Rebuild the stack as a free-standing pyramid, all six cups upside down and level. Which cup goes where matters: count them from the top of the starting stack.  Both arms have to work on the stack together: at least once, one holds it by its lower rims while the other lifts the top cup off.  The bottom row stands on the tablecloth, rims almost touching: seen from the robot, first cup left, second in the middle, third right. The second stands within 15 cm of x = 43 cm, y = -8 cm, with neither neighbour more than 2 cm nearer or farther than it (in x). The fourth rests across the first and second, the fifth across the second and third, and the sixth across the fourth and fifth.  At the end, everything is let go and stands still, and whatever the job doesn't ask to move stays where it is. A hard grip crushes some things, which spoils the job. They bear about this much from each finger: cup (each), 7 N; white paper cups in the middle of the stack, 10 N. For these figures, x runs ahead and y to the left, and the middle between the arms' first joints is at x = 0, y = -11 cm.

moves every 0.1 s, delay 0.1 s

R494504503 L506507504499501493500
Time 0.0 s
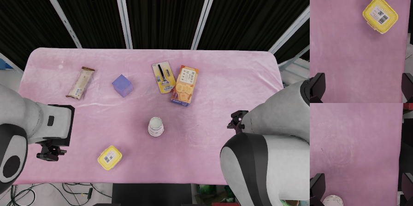C569 R559643273499600498499498400085e559557156 L433639274501600504501504400085e434558153

R488507507 L513514509499502487500
R478513512 L521525515498503483500
R469518516 L526534521498504482500
R466522517499500500500 L528539523497504483500
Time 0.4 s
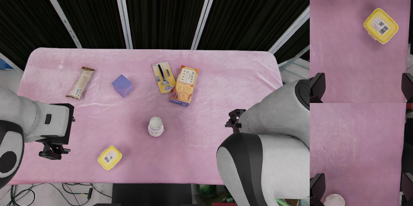C569 R557644275500600499499499400085e559556157 L436641276511599503501503400085e432557156

R464524518 L530542523497503484500
R464524519 L530543524498503484500
R464523520499500501500 L530542524498503484500
R463523521 L529541524498503484500
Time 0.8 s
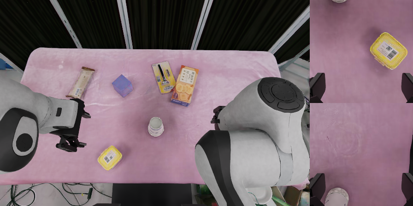C569 R547650279500600500500500400085e558554164 L445651282527596501498501400085e429553168

R462522521 L529541525498503485500
R462522521 L528540526498503485500
R462523521 L528540528499503486500
R462523522 L528540529499503486500
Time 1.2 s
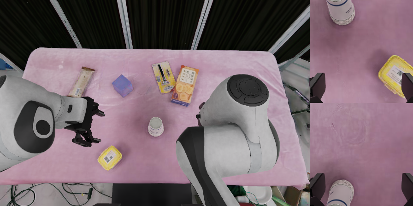C569 R538655284500600501501501400085e557551173 L454662287543590498496500400085e428550182

R462523522498500501500 L527540529499503486500
R462524522 L527541530498503486500
R461524522 L526542531499503486500
R462524521 L526543530498503486500
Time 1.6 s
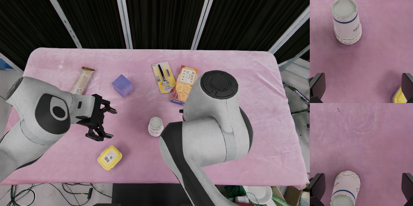C569 R528661289500600501502501400085e555550183 L462671293556583496494500400085e431550199

R461525521499501500500 L527544527498504486500
R461525521 L529544524498504485500
R463525521 L529543522498504485500
R466526520 L530544518498505484500
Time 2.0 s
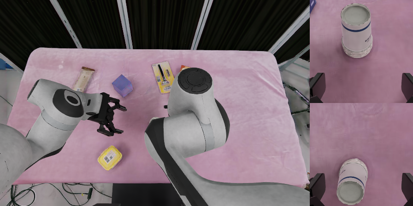C569 R517666294499600501502501400085e553550193 L470682299567574495492500400085e436554216

R470525519 L529542514498505484500
R474524516 L526539512498504485500
R480519513 L518531510499503488500
R483517510499500499500 L514525508499502488500
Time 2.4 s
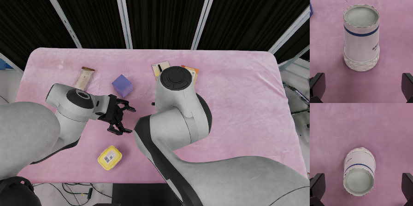C569 R509672298499600500502500400085e551551203 L478693302576565490488499401085e440561231

R486515508 L512520506499502487500
R488514506 L511516505499502487500
R489514505 L510515504499501488500
R491513504 L509514504500501490500
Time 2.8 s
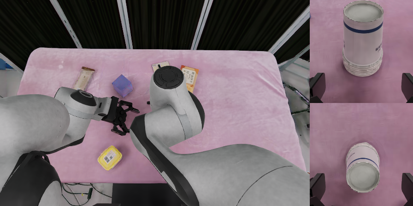C569 R506675300500600500502500400085e550552208 L481698302581557488486499401085e441566239

R492511503 L508511504500501492500
R493511503 L508510504500501494500
R493511503 L508510504500500495500
R493511502 L508510503501500496500
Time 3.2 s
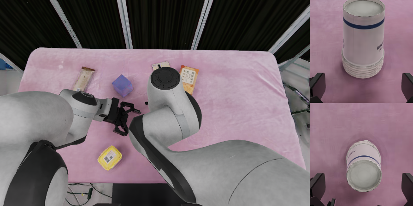C569 R504677300500600500502500400085e549552210 L483701303584553487485499401085e441570243

R493510502 L507508502501500496500
R494509502 L505506502501500496500
R495507502 L503505503501499497500
R496506502 L502503503500499497500
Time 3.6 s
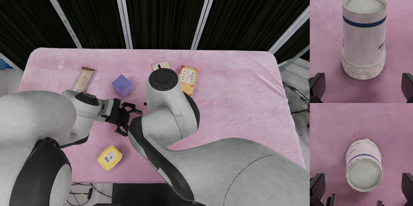C569 R504678300500600500502500400085e549552211 L484703303584552487485499401085e441571244

R497505502 L502503503500499497500
R497505502 L502503503500500497500
R497505502 L502503502
R498504501 L501502501
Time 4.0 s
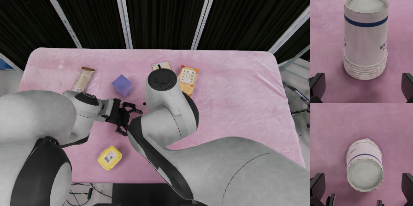C569 R503679300500600500502500400085e549553212 L484703303585551487485500401085e441571245

R499502501
hold
hold
hold
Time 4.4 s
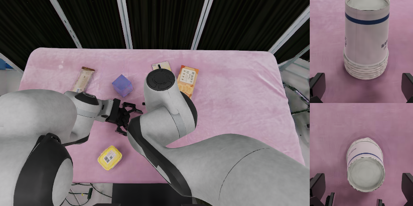C569 R503680301500600499502499400085e548553213 L485704303586550487485500401085e441573246

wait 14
R499503498 L508502496
R497507497 L516505493
R495514495 L525510491
R493520495500499500500 L529515491
R493520495 L522516494
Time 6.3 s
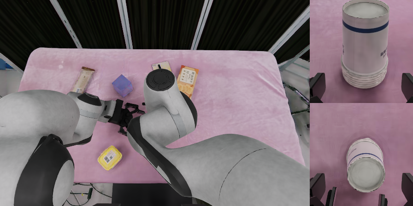C569 R503680301501600500502500400085e548553213 L489704302587548486485499401085e442573246

R493520497 L519520496502499503500
R494519499 L515522498502499503500
R494517500 L514523499502499503500
R495515500 L510520500
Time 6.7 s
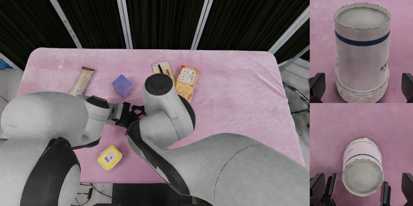C569 R502684299501600500503500400085e548554215 L496706300587548486485499401085e444573246

R495513500 L509519501
R495511500 L508518502
R495511500 L508518503
R495511500 L508518503
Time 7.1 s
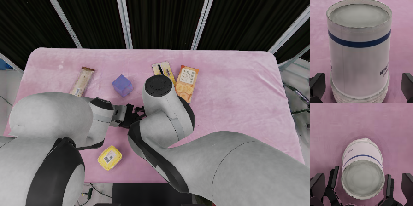C569 R502686300501600499503499400085e548554216 L498708299587548486485499401085e445574247

R495510500 L507517504
R496509500 L507517504
R496508499 L508518505
R496508500 L506517505
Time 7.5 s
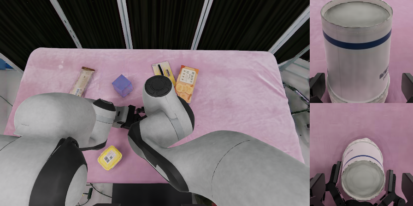C569 R502686300501600499503499400085e548554217 L500709298587548487485499401085e446575248

R496508500 L505516506
R496507499 L503514506
R497506499 L502513506
R498503500 L501513506
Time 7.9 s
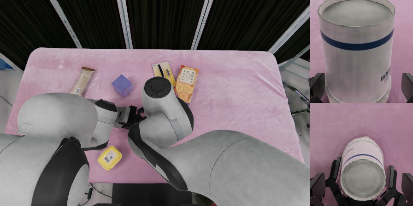C569 R501688299500600500503500400085e547555218 L501710298587548486485499401085e447576248

L501513506
L502512505
R501498501 L502508503
R501498501 L501505502
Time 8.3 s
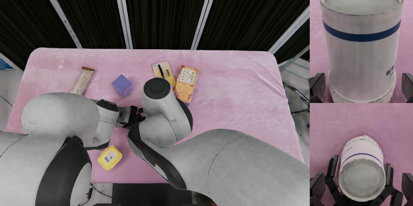C569 R500689299500600500503500400085e547555218 L501712299586550487485500401085e447577249

R501498501
R501498501
R501498501 L499498500
R501498501 L499498500
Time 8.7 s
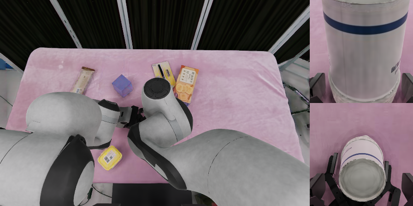C569 R501689299500600500503500400085e547555218 L502714300585551487485500401085e448578250

R501498501 L499498499
R501498501 L499498499
R500498501 L499498499
L499498499
L499498499
L499498499
L499498499
L499498499
L499498499
L499498499
L499498499
L500498499
L500498499
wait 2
